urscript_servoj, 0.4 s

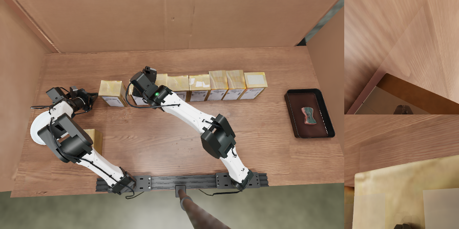R joints 48 131 115 -32 8 55, 434 190 156, 59 41 -70, -1 -86 -51, 0. L joints 38 123 81 -25 48 -30, 442 433 71, 68 -44 -59, 50 -32 80, 0. Camera 34 43 908, 32 0 -95, -3 -100 -1
servoj([0.8402, 2.2855, 2.0139, -0.5550, 0.1340, 0.9645]) # right
rq_move(255) # right
servoj([0.6565, 2.1422, 1.4224, -0.4419, 0.8383, -0.5279]) # left
rq_move(255) # left

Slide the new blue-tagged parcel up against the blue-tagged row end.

servoj([0.8389, 2.2967, 2.0128, -0.5648, 0.1341, 0.9627]) # right
servoj([0.6316, 2.1538, 1.2216, -0.1817, 1.0367, -0.5384]) # left
